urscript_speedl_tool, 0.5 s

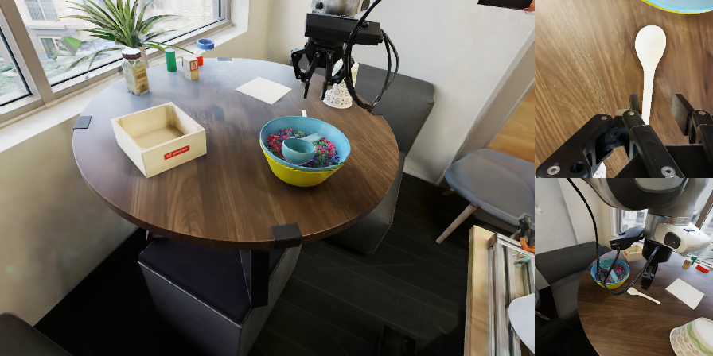R 139 302 636, 0 100 -2, -100 0 4, 37. Camera 393, 7 67 74, 99 -10 0

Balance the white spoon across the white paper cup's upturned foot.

speedl(in_tool([-0.032, 0.002, 0.106, 0.00, 0.00, 0.01]), a=5)
rq_move(169)
